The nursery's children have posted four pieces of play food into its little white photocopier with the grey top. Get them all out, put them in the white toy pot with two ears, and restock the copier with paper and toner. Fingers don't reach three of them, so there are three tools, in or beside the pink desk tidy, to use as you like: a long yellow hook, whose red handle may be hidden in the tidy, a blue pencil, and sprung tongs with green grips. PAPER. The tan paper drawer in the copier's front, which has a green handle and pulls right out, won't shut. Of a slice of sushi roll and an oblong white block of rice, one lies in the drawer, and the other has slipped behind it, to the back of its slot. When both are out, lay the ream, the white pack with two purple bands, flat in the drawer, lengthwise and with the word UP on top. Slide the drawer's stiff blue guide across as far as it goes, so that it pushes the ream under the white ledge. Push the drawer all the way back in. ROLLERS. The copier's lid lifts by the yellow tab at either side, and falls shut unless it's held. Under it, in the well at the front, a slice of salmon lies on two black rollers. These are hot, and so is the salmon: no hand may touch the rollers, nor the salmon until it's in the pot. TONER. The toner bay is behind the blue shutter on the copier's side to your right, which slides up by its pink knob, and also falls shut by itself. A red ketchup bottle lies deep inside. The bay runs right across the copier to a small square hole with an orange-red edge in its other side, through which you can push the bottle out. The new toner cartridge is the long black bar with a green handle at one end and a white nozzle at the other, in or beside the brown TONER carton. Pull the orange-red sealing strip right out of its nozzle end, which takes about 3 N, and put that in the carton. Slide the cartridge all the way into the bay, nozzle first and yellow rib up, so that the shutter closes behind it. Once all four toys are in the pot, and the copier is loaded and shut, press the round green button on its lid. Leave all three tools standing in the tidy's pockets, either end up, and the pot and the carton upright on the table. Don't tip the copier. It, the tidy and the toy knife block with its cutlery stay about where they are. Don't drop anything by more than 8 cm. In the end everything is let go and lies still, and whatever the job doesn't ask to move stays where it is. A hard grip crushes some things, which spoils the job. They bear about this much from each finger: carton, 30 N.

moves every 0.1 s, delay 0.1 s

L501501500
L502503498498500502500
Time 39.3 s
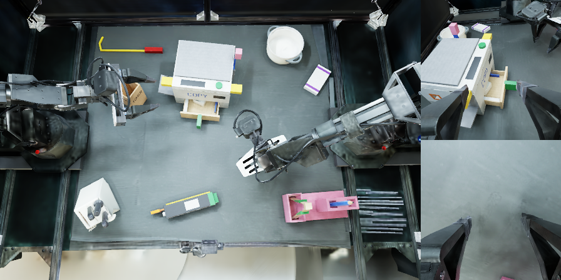C575 R532721296491598520587498550060 L464681329594530518516508402060

L505505496495500504500
L508506493493500505500
L513507491492501507500
L516508488490501508500
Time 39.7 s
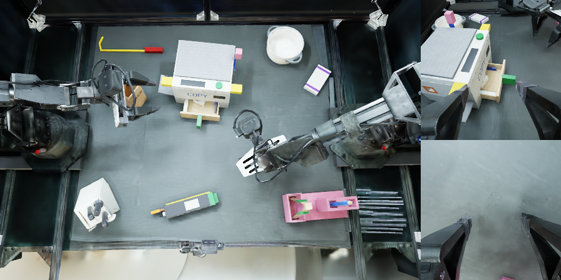C575 R532721296491598520587498550060 L464685328591537517517503401060

L517510488489500510500
L517512486489499512500
L518514485489497514500
L518514485489496515500
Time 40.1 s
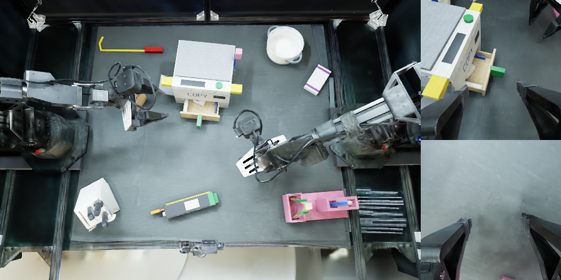C575 R532721296491598520587498550060 L469692324584552512520490402060

L517516486489493515500
L516516487490491516500
L516516488493489517500
L515515489495487516500
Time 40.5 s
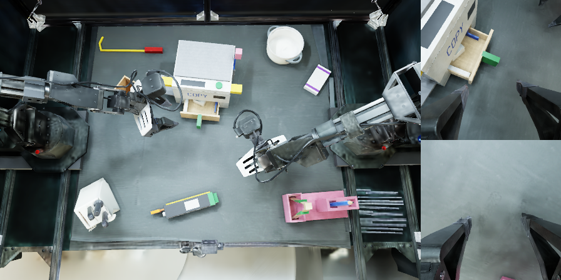C575 R532721296491598520587498550060 L473701320570571510534480408060

L515514491497486516500
L514513493500484514500
L514510495502482513500
L514508495504481511500
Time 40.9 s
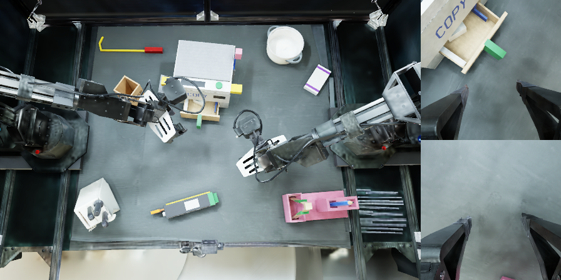C575 R532721296491598520587498550060 L476710318550585519556485419060

L514506497507480509500
L515503497509479506500
L515501497511479504500
L515497498512480501500
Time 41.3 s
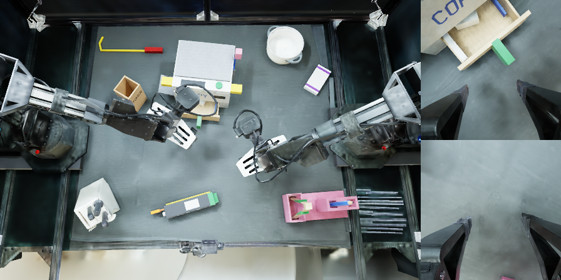C575 R532721296491598520587498550060 L479716317530589535578498437060

L515495498513480499500
L515493497514481497500
L515491496514482495500
L513490494514484494500
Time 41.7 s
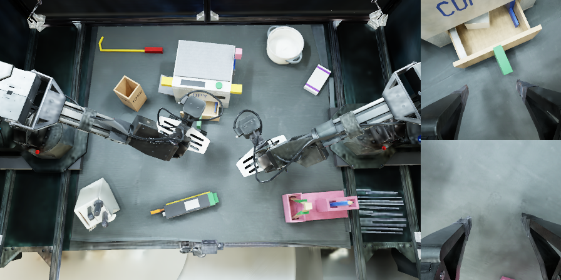C575 R532721296491598520587498550060 L483718317517582554592507460060

L513488495514486492500
L512487494513487491500
L511485494512489491500
L510485494510491492500
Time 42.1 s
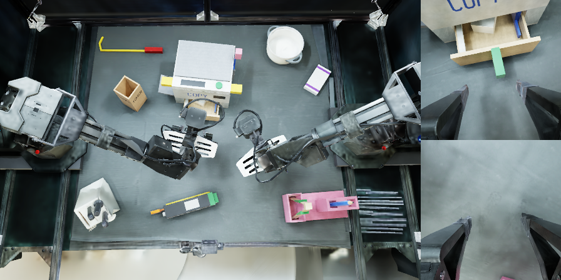C575 R532721296491598520587498550060 L486718316510572569598506480060

L510485494509493492500
L508486496507495493500
L507486496505498494500
L506486497502499496500
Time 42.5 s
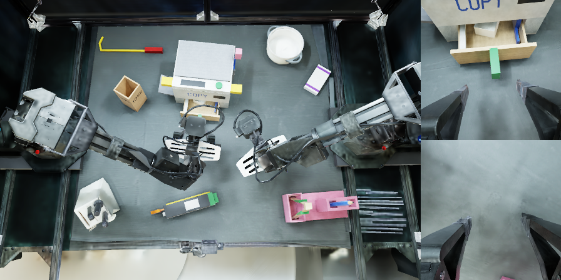C575 R532721296491598520587498550060 L487718315507565576599502489060

L505486498501500497500
L504487498501500497500
L504487498501500497500
L504489498
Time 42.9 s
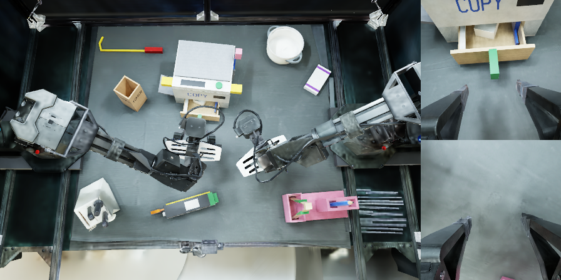C575 R532721296491598520587498550060 L487717315507564577599502489060

L503491498
L502493499
L502494499
L501497500
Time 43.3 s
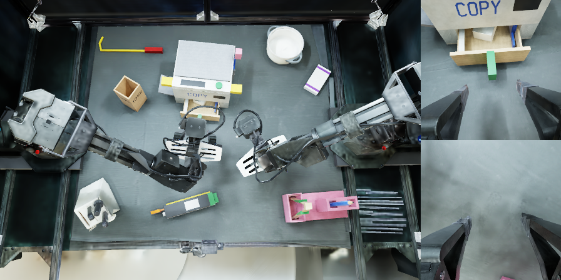C575 R532721296491598520587498550060 L488715315508563577599500489060

hold
hold
hold
R503495503500492501500 L501504507500500499487
R506490505500484502500 L501509513499500499487
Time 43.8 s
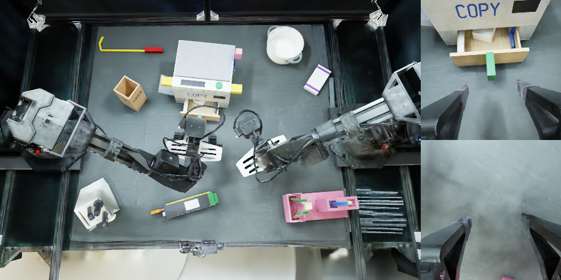C575 R532721296492598520586497551060 L489714315509563577599499489058

R506485508500479503500 L501512518499500500487
R506482509500479504500 L499514522500499501493
R507482510500480504500 L498515522
R506482510500480504500 L497516519
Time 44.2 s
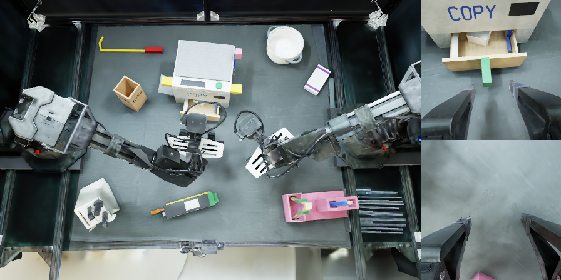C575 R534717298485597517570498571060 L491716318512564576599496488042

R507483510500480504500 L496518518
R507484510499480503500 L496520518501499503500
R507484509499480503500 L495517514501499503500
R507485509499480503500 L494514511501499504500
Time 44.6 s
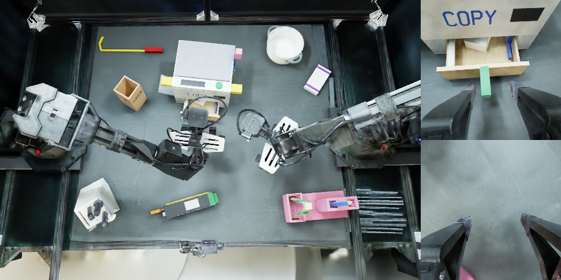C575 R536712301478597512548500588060 L492718322512564576599495488042

R507484509499480504500 L493512507500499504500
R508485509499480504500 L494511507500499503500
R507485508499481504500 L493511507501499503500
R507485508499481503500 L493511507501499503500
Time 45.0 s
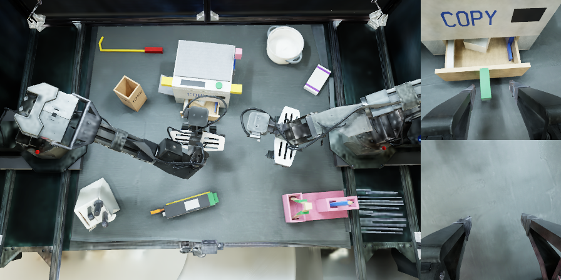C575 R539707304473596504521501598060 L491719323512564576599495488042

R508485508499481503500 L495508505500499503500
R508485508499481503500 L497505504
R507487507499482502500 L498503502
R506489506499485502500 L499502500
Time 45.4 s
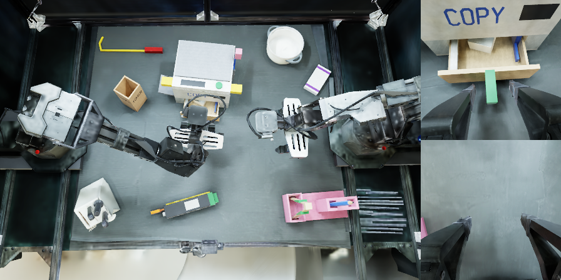C575 R541702306470595497493501600060 L490721325510564576599498489042

R505491505498488502500
R503494503498494501500
R502495503499496501500
R502496502499495501500
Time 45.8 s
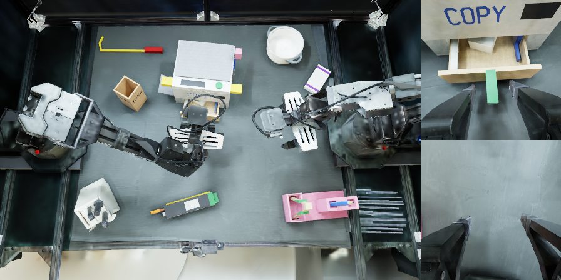C575 R543699307470595491479502598060 L490722325510564576599498489042

R501495503499494501500
R502495503499495501500
R502495503499495501500
R501495502499495501500
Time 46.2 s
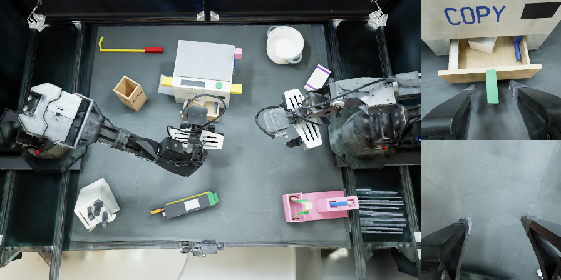C575 R544698308470595489470502595060 L490722325510564576599498489042

R499496502499497501500
R499498501
R497497501
R497498500
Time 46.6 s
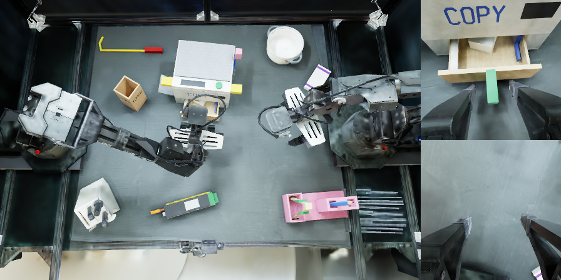C575 R544697308470595488466502594060 L490722325510564576599498489042

R497498500
R497498501
R498498501
R498499501
